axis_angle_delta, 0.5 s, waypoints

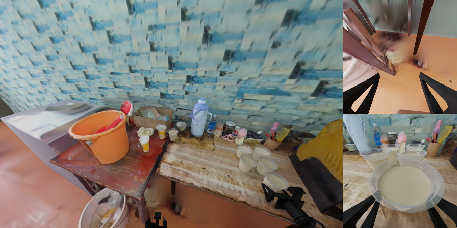R 420 -503 47, 97 -12 -22, -12 -99 1, 88. L 376 162 -301, 79 10 -61, 1 -99 -14, 90. Base. Camera 148 60 657, 88 0 -48, 0 -100 0

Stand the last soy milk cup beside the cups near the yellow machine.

right position: -2.3 0.3 0.0; rotation: 0.93 -0.36 0.11 0.4; gripper: 9.0
left position: 0.0 0.0 0.0
base: 0.0 0.0 0.1
